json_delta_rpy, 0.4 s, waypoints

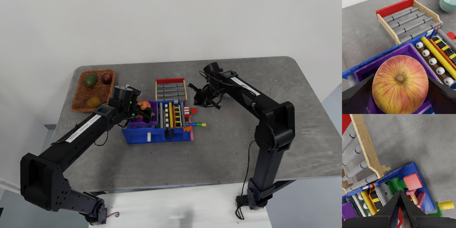R 412 -123 140, 27 41 -87, -45 -75 -49, 0. L 373 113 182, 59 -37 -71, -53 -85 0, 71. Camera -134 23 865, 57 -4 -82, -8 -100 -1

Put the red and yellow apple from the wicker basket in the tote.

{"right": {"position": {"x": -0.3, "y": 0.3, "z": 0.1}}, "left": {"position": {"x": 0.6, "y": 0.0, "z": -9.3}, "rotation": {"roll": 0.2, "pitch": -0.2, "yaw": 0.1}, "grip": 0.34}}
